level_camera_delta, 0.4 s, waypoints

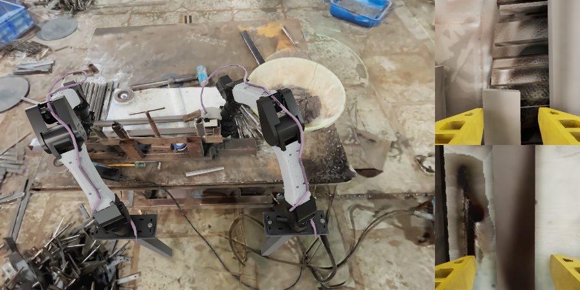R -11 818 578, -34 94 -3, -5 2 100, 59. L -579 815 565, -35 94 0, -4 -2 100, 44. Camera 849, -2 85 52, 100 3 0

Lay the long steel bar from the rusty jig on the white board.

R491465504500501499501 L498481496497500498501
